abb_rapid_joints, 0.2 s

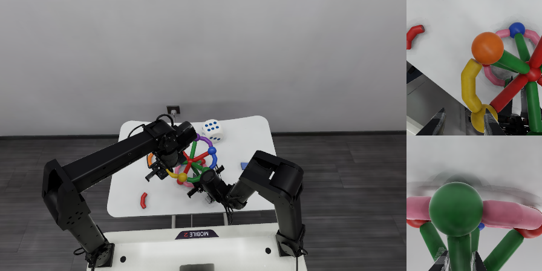R joints 54 111 30 46 18 -175, 282 -13 59, 69 43 -58, -58 81 -9, 17. L joints -48 99 86 -74 -10 -90, 239 78 201, 12 9 -99, 66 -75 1, 29. Camera -101 -23 925, 54 -2 -84, -5 -100 -1
T_ROB_R: MoveAbsJ [54.2,111.5,29.6,45.7,18.1,-174.9], vmax, fine, tool0;
T_ROB_R: g_MoveTo 17.2;
T_ROB_L: MoveAbsJ [-48.1,99.5,85.5,-73.8,-10.3,-89.8], vmax, fine, tool0;
T_ROB_L: g_MoveTo 29.5;

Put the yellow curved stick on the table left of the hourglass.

T_ROB_R: g_MoveTo 0.0;
T_ROB_L: MoveAbsJ [-48.0,99.5,84.6,-72.7,-10.3,-89.3], vmax, fine, tool0;
T_ROB_L: g_MoveTo 30.2;
